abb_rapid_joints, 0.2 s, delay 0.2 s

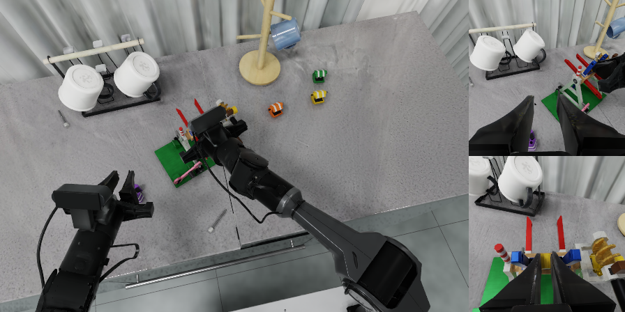R joints 34 113 -94 -43 20 51, 495 7 138, 80 32 -51, 37 -93 -1, 10. L joints -23 69 -55 18 13 -24, 371 176 214, 88 -24 -41, -26 -97 0, 25. Camera 141 -2 759, 39 -7 -92, -20 -98 -1
T_ROB_R: MoveAbsJ [34.0,113.0,-94.2,-42.8,20.2,51.5], vmax, fine, tool0;
T_ROB_R: g_MoveTo 10.3;
T_ROB_L: MoveAbsJ [-23.1,69.4,-55.5,18.5,12.9,-24.2], vmax, fine, tool0;
T_ROB_L: g_MoveTo 24.6;

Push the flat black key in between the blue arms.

T_ROB_R: MoveAbsJ [34.0,114.2,-93.0,-45.9,19.3,54.8], vmax, fine, tool0;
T_ROB_R: g_MoveTo 0.0;
T_ROB_L: g_MoveTo 25.5;
